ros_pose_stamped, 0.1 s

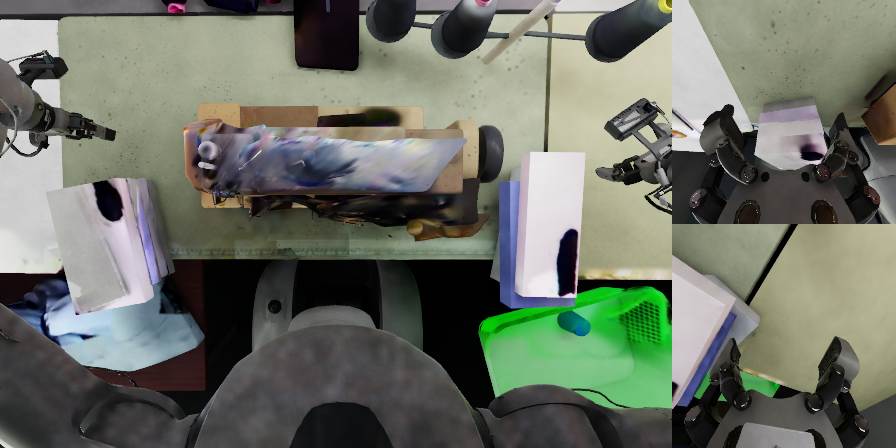R 378 -556 158, 27 2 -96, 59 -80 15, 113. L 421 519 131, -14 0 -99, 1 -100 0, 117. Camera 298 -2 938, -7 1 -100, -1 -100 -1
right_pose: {position: {x: 0.3778, y: -0.5561, z: 0.1584}, orientation: {x: 0.938, y: 0.317, z: 0.133, w: 0.036}}
right_gripper: {position: 0.1134}
left_pose: {position: {x: 0.4209, y: 0.5186, z: 0.1314}, orientation: {x: -0.998, y: -0.004, z: 0.070, w: 0.000}}
left_gripper: {position: 0.1173}

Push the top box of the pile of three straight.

right_pose: {position: {x: 0.3949, y: -0.5320, z: 0.1912}, orientation: {x: 0.950, y: 0.294, z: 0.101, w: 0.040}}
right_gripper: {position: 0.0972}
left_pose: {position: {x: 0.4208, y: 0.5189, z: 0.1313}, orientation: {x: -0.997, y: -0.004, z: 0.071, w: 0.000}}
left_gripper: {position: 0.1185}
